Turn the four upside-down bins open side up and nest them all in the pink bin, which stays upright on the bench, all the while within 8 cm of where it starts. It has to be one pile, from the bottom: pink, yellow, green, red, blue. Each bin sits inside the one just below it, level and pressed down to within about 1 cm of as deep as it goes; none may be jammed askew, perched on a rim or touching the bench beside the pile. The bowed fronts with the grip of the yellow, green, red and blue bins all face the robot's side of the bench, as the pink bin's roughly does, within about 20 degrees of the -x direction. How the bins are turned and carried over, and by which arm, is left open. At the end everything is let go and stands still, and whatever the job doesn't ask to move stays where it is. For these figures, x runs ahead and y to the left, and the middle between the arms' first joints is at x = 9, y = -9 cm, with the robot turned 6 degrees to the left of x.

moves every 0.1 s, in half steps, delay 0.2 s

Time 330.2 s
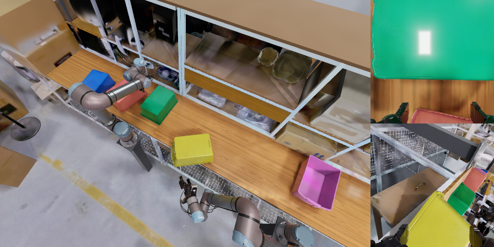C561 R496853329470526592443418505087 L412824517500600500448500414088

R579562606535538596500
R592570586532534589500
R583564561525528569500
R561548537515518547500
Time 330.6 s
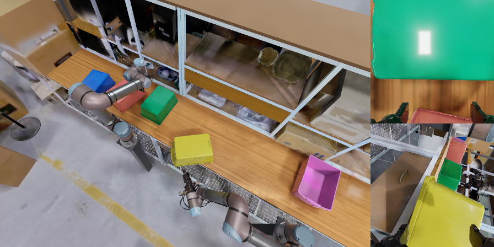C561 R500857343479504598476403499087 L412824517500600500448500414088

R538530519510510527500
R520516509504506514500
R509508504503502508500
R504504502
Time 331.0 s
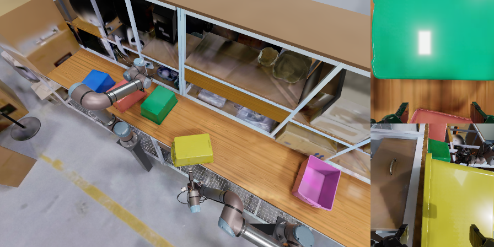C561 R509863349488492599499400492087 L412824517500600500448500414088

R502502499
hold
hold
hold
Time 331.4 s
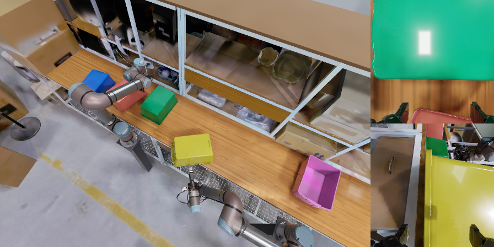C561 R510864349489491599501400491087 L412824517500600500448500414088

hold
R504498510499500498482
R510496520499500498482
R512494523499500498482
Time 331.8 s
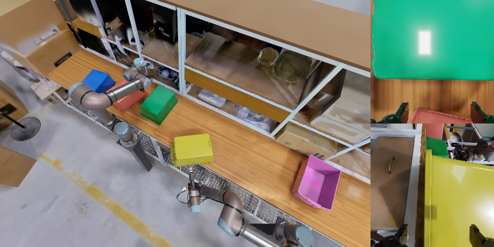C561 R510864349489491599501400491087 L412824517500600500448500414088

R516490533
R518488536500498500491
R515488531
R517488534
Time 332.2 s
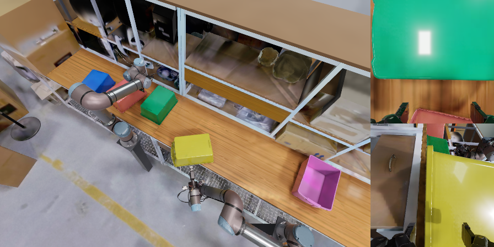C561 R511864352489492599500400492069 L412824517500600500448500414088

R518488536
R516488533
R516490530
R514490526
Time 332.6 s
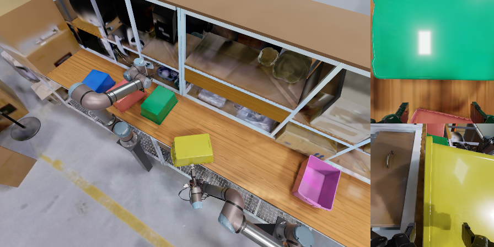C561 R513863356488492599500400492069 L412824517500600500448500414088

R513490525
R513492525
R510486520
R506482517
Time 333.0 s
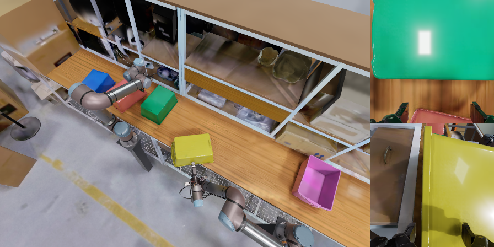C561 R515863359488492599500400492069 L412824517500600500448500414088

R505472511
R503462508
R501454506
R500450504
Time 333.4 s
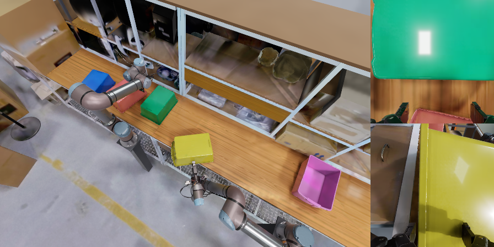C561 R516862361488492599501400492069 L412824517500600500448500414088

R500446504
R499454503
R500454504501500502492
R499454506501500502492
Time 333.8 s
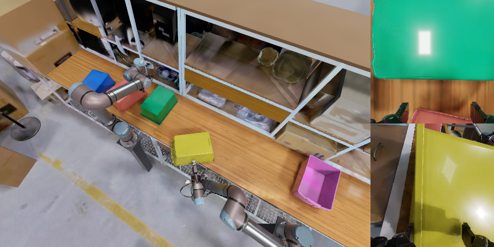C561 R516857361488492599500400492069 L412824517500600500448500414088

R499450506501500502492
R500448507
R500446507
R500444507
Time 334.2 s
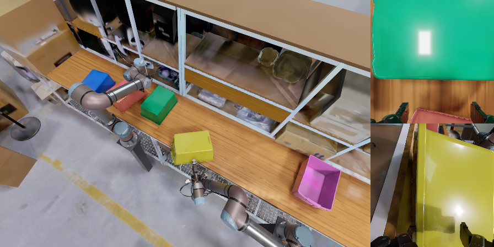C561 R516852361488492599501400492063 L412824517500600500448500414088

R500446507
R500446507500500500495
R500446507500500500495
R499446510500500500495
